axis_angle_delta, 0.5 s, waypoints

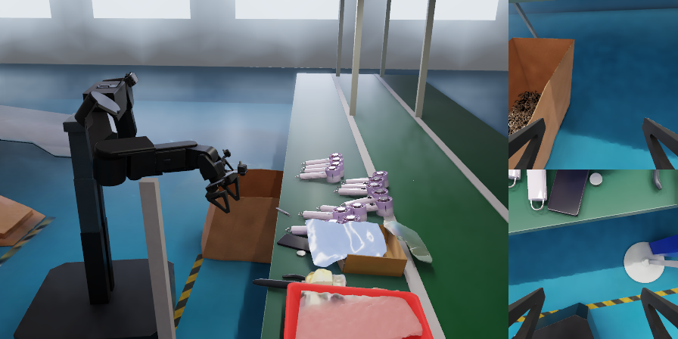R 568 -475 151, 44 -17 -88, -36 -93 0, 99. L 611 268 -39, 84 8 -53, 2 -99 -12, 99. Base. Camera 503 -1892 784, 9 93 -34, 100 -10 0

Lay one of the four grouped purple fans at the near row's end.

right position: 0.0 0.0 0.0
left position: 0.0 0.0 0.0
base: 2.5 0.0 1.7
